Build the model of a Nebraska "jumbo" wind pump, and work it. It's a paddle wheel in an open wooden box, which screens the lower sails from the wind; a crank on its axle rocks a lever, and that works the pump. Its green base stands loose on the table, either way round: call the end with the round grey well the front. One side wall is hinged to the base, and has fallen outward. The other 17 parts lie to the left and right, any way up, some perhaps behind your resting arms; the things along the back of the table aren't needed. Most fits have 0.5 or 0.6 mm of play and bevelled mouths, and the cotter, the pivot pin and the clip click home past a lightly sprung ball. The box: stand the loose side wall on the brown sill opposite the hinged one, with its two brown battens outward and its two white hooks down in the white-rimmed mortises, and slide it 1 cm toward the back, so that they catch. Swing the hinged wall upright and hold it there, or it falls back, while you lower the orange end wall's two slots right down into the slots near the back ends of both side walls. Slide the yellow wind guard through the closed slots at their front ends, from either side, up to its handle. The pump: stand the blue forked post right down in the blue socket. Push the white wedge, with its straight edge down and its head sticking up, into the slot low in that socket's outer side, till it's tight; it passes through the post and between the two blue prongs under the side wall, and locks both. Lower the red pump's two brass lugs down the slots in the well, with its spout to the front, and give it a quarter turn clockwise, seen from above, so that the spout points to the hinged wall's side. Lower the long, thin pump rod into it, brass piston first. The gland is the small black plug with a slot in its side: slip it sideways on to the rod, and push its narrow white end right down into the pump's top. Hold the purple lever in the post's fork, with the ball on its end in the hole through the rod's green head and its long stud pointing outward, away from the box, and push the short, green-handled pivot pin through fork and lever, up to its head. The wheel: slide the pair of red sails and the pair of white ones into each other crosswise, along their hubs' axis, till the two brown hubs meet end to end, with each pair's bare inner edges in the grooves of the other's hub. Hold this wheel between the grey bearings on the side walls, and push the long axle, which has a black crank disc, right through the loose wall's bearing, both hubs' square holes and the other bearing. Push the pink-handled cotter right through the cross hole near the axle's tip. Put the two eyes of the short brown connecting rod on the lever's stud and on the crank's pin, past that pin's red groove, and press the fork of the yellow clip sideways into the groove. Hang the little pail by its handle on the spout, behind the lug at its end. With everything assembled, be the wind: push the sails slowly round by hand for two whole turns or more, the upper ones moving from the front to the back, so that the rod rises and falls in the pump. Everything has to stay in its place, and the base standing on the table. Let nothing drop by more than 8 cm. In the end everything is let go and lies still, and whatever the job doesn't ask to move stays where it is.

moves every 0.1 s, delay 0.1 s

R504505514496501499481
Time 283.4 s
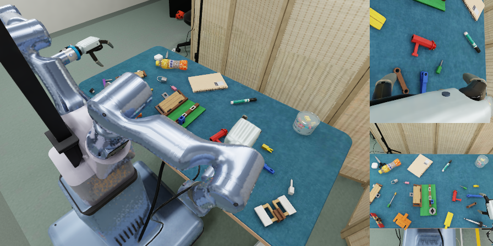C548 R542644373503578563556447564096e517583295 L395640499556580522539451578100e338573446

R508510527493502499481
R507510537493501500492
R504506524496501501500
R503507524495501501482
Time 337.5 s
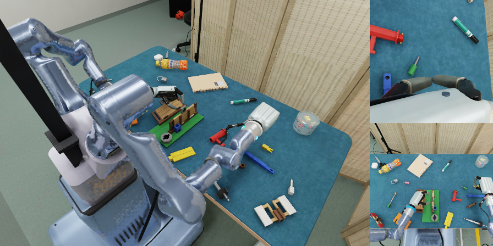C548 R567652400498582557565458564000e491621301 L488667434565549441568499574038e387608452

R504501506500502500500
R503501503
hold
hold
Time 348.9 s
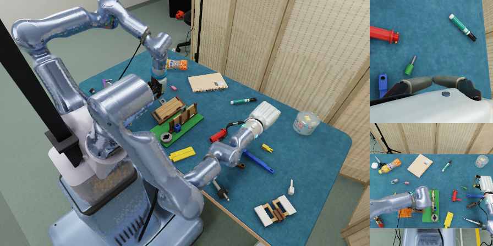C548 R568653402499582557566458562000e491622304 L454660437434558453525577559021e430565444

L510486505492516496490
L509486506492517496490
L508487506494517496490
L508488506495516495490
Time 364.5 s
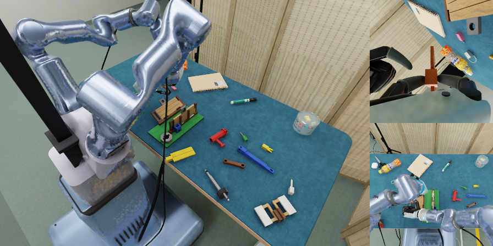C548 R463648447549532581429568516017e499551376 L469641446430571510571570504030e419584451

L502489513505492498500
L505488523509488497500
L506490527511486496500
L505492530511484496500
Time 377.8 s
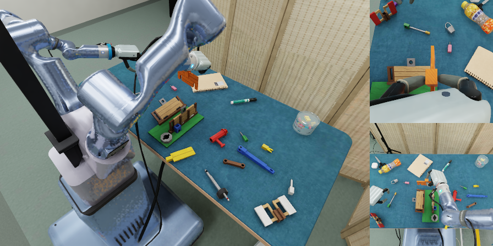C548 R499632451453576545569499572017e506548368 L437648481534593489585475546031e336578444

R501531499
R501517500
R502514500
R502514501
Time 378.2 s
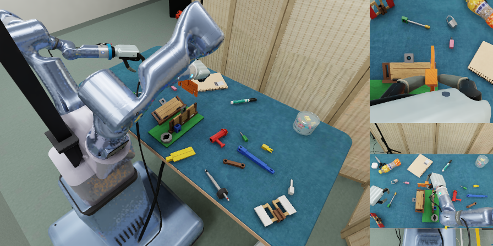C548 R499639451453576545569500573017e507555371 L437648481534593489585475546031e336578444

R502516499
R501512500
R502509500
R502508500
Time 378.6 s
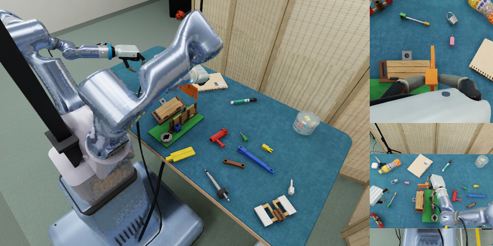C548 R499644451453576545569500573017e507559372 L437648481534593489585475546031e336578444

R502508500
R502508500
R501507500
R502505500
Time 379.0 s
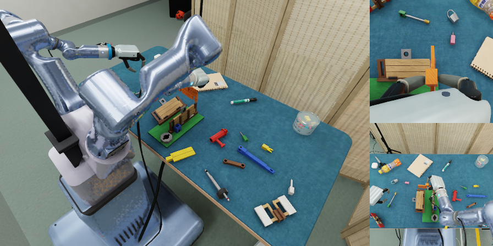C548 R499647451453576545569500573017e507561372 L437648481534593489585475546031e336578444

R502502500
R502500501
hold
hold
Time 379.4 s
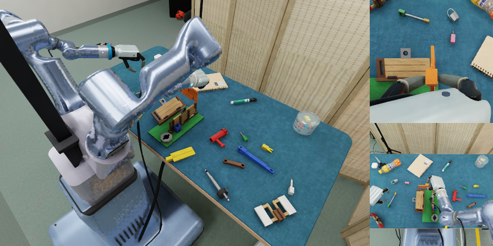C548 R499647451453576545569500572017e507562373 L437648481534593489585475546031e337578444

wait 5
L507508495493499497500
L513515489486498494500
L516520486483497493506
L517519487483497493506
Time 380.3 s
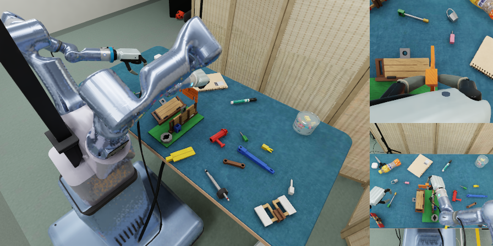C548 R499647451453576545569500572017e507562373 L441654477542587473581478554032e340583446

L517519487483497493507
L517519487484497493505
L517520487484497492506
L517520487483497492505
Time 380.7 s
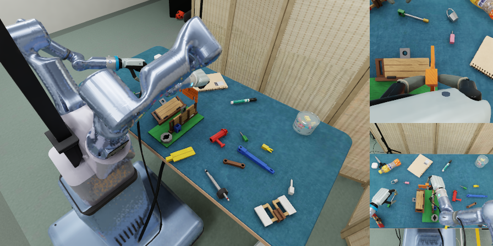C548 R499647451453576545569500572017e507562373 L447660472551574457577483562036e346589449

L517520486484498493506
L517520485484498493505
L517520485484498493505
L517520485484498493500
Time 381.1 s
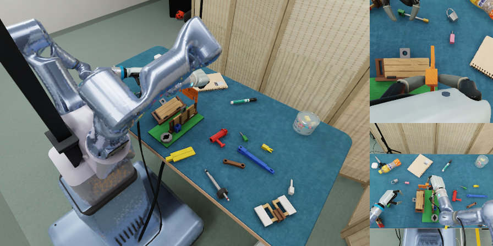C548 R499647451453576545569500572017e507562373 L453668467560556443572491569039e354599449

L518520485484498492500
L517519485485498493500
L511512489491499496500
L510508489496500498500
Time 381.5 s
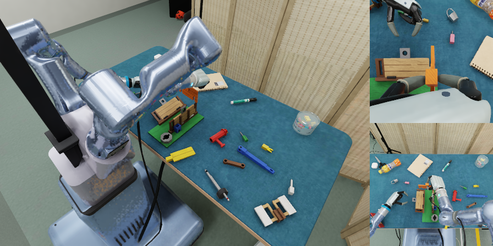C548 R499647451453576545569500572017e507562373 L458675463567538436570499572040e362607448

L510506491
L511506490498500499500
L509505492
L507505494498499499500
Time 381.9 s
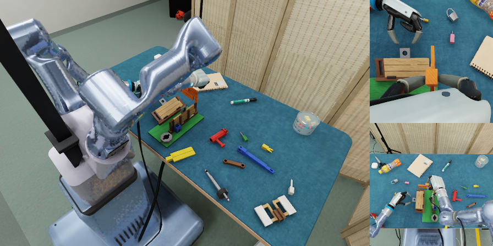C548 R499647451453576545569500572017e507562373 L462677459567536435570499572040e365610446

L506504495
L506503495
L506503494
L506503495
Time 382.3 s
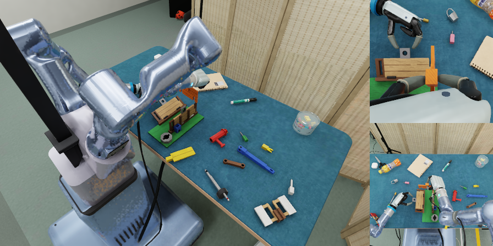C548 R499647451453576545569500572017e507562373 L464678457568535435569500572040e366612445

L504502497
hold
hold
hold
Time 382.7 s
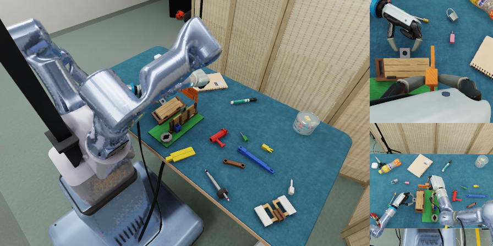C548 R499647451453576545569500572017e507562373 L465678457568535435569500572040e367613445

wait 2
L500500500499500500460
L500500500499500500460
L500500501499500500476
L500500500499500500476
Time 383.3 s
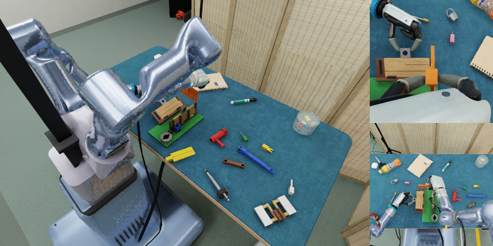C548 R499647451453576545569500572017e507562373 L465678457568535435569500572030e367613445

L500500500500500500476
L502495498505500505490
L504490496510500511490
L504487494510500513490
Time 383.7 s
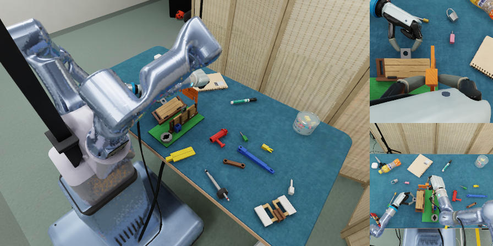C548 R499647451453576545569500572017e507562373 L466676456563549440570499572030e362611444

L504487493509499513490
L505488493509499512490
L506488492508498512490
L507488491509498512490
